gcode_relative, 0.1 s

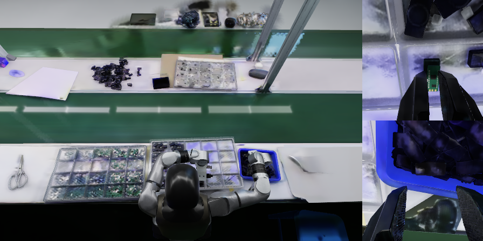R 197 -377 64, -2 1 -100, 11 -99 -1, 41. L 222 -96 37, 0 1 -100, 3 100 1, 9. Camera -132 20 1086, 54 -2 -84, -1 -100 1

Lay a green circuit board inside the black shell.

T1 G91 G1 X0.0 Y0.0 Z0.0 A0.0 B0.0 C0.0 S40.5
T2 G91 G1 X0.0 Y0.0 Z0.0 A0.0 B0.0 C0.0 S0.0
